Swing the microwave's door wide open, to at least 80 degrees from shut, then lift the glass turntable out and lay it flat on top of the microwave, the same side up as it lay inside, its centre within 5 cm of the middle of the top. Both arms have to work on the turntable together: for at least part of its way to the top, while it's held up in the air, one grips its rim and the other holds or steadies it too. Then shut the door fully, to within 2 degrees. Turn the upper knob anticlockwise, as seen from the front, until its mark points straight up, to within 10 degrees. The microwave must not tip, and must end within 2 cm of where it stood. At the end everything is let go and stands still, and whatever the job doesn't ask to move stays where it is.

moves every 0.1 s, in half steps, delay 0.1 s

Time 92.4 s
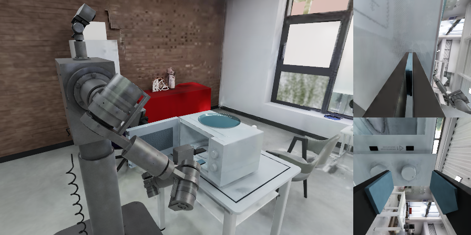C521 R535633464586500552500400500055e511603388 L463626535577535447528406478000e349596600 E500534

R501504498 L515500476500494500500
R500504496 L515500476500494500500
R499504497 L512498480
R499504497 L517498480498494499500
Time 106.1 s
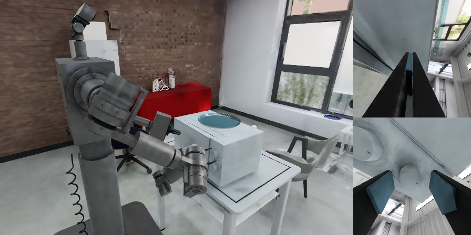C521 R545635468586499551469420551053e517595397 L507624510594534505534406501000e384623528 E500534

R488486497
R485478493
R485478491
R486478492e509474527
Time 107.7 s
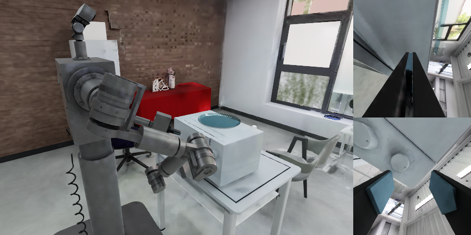C521 R539627464586499552468420551053e519587406 L507624510594534505534406501000e384623528 E500534

hold
hold
hold
hold
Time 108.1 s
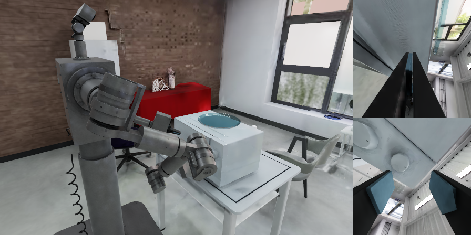C521 R539627464586499552468420551053e519587406 L507624510594534505534406501000e384623528 E500534

hold
hold
hold
hold
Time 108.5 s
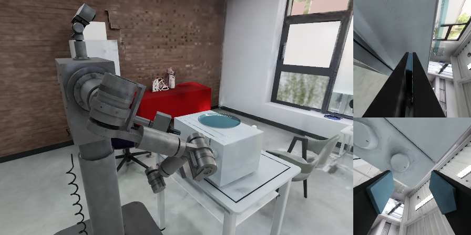C521 R539627464586499552468420551053e519587406 L507624510594534505534406501000e384623528 E500534

done
